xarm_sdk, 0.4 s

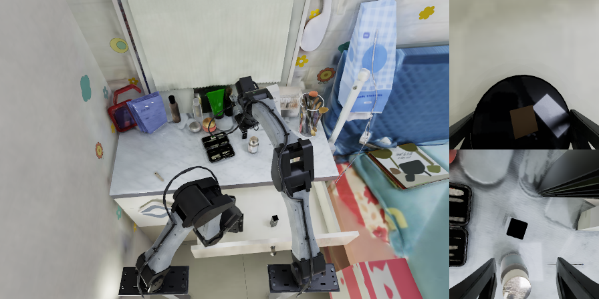R 526 -92 119, 38 -2 -93, 44 -88 20, 54. L 246 -16 -117, 56 -30 -78, -21 -95 21, 80. Camera -131 -4 924, 56 1 -83, -1 -100 -2
right.set_servo_cartesian([526.0, -91.7, 118.9, 167.9, -18.9, 30.7])
right.set_gripper_position(471)
left.set_servo_cartesian([246.5, -16.0, -117.3, 164.7, -36.5, -3.5])
left.set_gripper_position(692)

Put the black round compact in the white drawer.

right.set_servo_cartesian([526.0, -89.0, 118.7, 167.7, -18.7, 31.1])
right.set_gripper_position(475)
left.set_servo_cartesian([250.7, -24.3, -114.7, 163.2, -37.7, -2.0])
left.set_gripper_position(570)
